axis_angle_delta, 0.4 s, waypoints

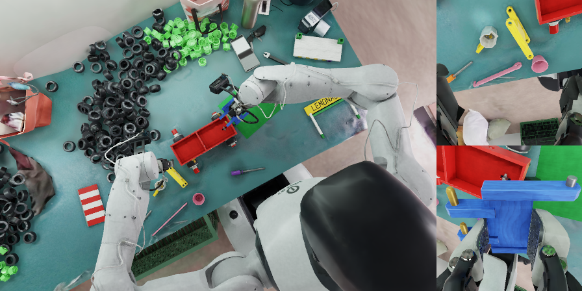R 420 -1 203, -1 32 -95, 28 -91 -31, 40. L 371 338 257, 0 0 -100, -26 -97 0, 102. Camera 296 130 1265, 4 -2 -100, -48 -88 0

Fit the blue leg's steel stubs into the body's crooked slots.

right position: -2.0 14.6 0.1; rotation: 0.80 0.25 -0.55 18.3; gripper: 0.0
left position: 0.0 0.0 0.0; rotation: 0.01 0.00 1.00 15.3; gripper: 10.3
